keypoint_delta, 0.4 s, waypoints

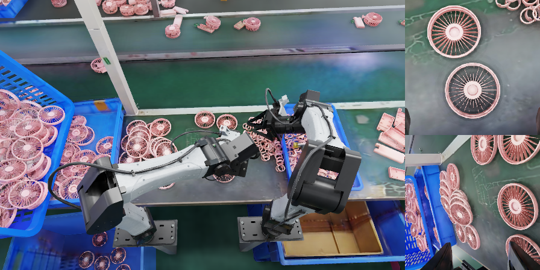R 164 662 435, -77 54 33, 53 84 -15, 44. L 59 685 318, 14 87 47, 97 -1 -26, 97. Camera 825, -2 86 52, 100 2 0

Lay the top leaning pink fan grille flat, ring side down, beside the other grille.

R500500500498495500502503499 L497496503497500510487493506
